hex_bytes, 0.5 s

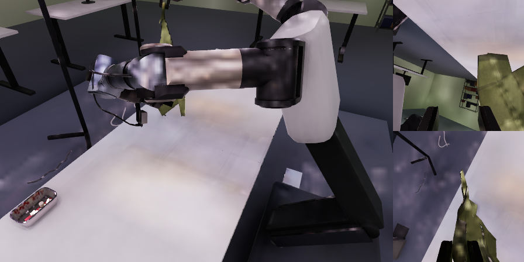R -126 207 1073, -27 88 40, 96 28 2, 12. L -107 481 792, 72 58 38, -60 25 76, 37. Camera 755, 0 61 79, 100 0 0

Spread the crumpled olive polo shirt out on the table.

800800800800800800CFF8278A495E7377607C56DD
